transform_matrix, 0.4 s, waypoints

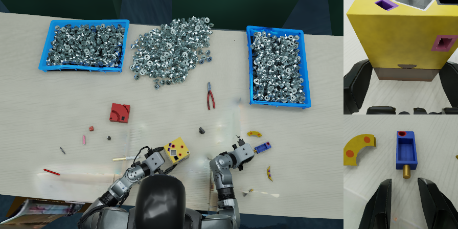R 280 -307 15, 40 -77 -50, -88 -47 1, 28. L 236 6 35, 53 -74 -41, -81 -58 -1, 72. Camera 42 -8 1158, 31 1 -95, 7 -100 1
right matrix: 0.242 -0.883 0.402 0.280 -0.434 -0.469 -0.769 -0.307 0.868 0.011 -0.497 0.015; gripper: 0.028
left matrix: 0.230 -0.815 0.532 0.236 -0.335 -0.580 -0.743 0.006 0.914 -0.007 -0.406 0.035; gripper: 0.072

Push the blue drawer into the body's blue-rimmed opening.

right matrix: 0.237 -0.888 0.395 0.284 -0.440 -0.460 -0.771 -0.320 0.866 0.009 -0.500 0.008; gripper: 0.027
left matrix: 0.230 -0.817 0.529 0.233 -0.335 -0.577 -0.745 0.005 0.914 -0.006 -0.406 0.034; gripper: 0.032
